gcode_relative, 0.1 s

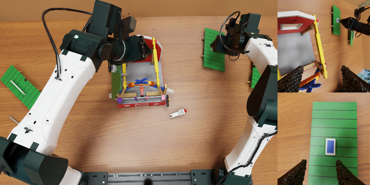R 542 -327 77, 53 13 -84, -14 -96 -24, 43. L 389 21 276, 33 -60 -73, -17 -80 58, 59. Camera 67 33 789, 35 0 -94, -2 -100 0

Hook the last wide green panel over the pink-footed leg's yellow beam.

T1 G91 G1 X0.0 Y0.6 Z0.5 A0.0 B0.0 C0.0 S42.4
T2 G91 G1 X0.0 Y0.0 Z0.0 A0.0 B0.0 C0.0 S59.9
